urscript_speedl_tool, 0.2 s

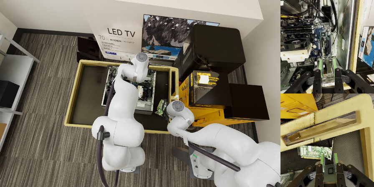R 224 1098 165, 1 100 2, -33 2 -94, 26. L 5 1010 476, -2 99 12, 9 -12 99, 27. Camera 1218, 0 95 30, 100 0 0

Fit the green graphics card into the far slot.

speedl(in_tool([-0.008, 0.011, 0.057, 0.00, 0.00, 0.10]), a=5) # right
rq_move(178) # right
speedl(in_tool([0.000, 0.000, 0.000, 0.00, 0.00, 0.00]), a=5) # left
rq_move(176) # left
